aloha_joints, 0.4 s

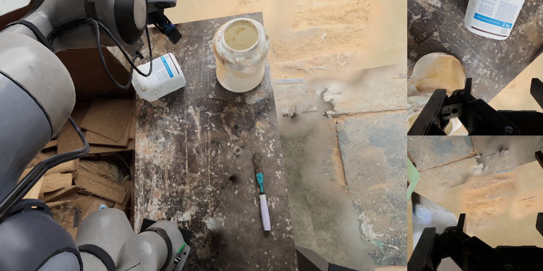R joints -2 -62 -8 -158 -5 125 -5, 349 -361 408, 47 -1 -88, 1 100 0, 88. L joints -56 -1 64 -122 -4 138 45, 600 374 288, 26 -2 -96, 56 82 14, 77. Camera 199 99 855, 21 18 -96, 23 -97 -13
[-0.985, -0.017, 1.111, -2.138, -0.066, 2.401, 0.784, 0.87, -0.029, -1.084, -0.137, -2.759, -0.086, 2.176, -0.083, 1.00]

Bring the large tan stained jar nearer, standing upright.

[-0.930, 0.434, 0.942, -1.737, -0.231, 2.126, 0.531, 0.99, -0.029, -1.084, -0.137, -2.759, -0.086, 2.176, -0.083, 1.00]
